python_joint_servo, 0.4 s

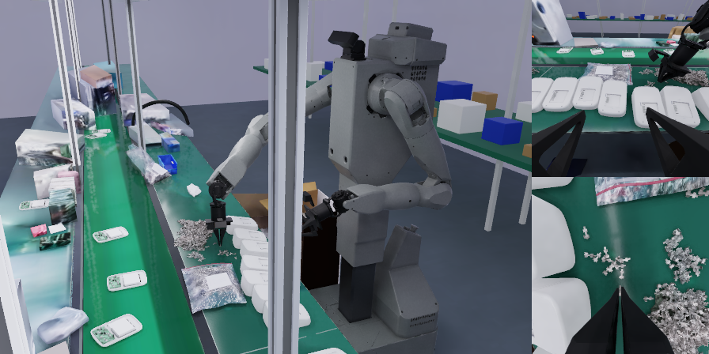R joints -62 -14 88 56 -19 -43 49, 669 63 25, 3 23 -97, 99 -17 -1, 4. L joints -30 3 4 -125 4 26 1, 451 256 139, 93 1 -36, 1 -100 -1, 89. Camera 1057 1634 883, -32 -88 -34, -94 34 0
right.servo_j([-1.083, -0.236, 1.535, 0.970, -0.330, -0.748, 0.848])
right.gripper.move(0.004)
left.servo_j([-0.531, 0.051, 0.068, -2.185, 0.067, 0.457, 0.012])
left.gripper.move(0.089)

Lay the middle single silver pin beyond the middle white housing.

right.servo_j([-1.101, -0.286, 1.544, 1.043, -0.328, -0.745, 0.897])
right.gripper.move(0.000)
left.servo_j([-0.528, 0.051, 0.068, -2.190, 0.067, 0.465, 0.011])
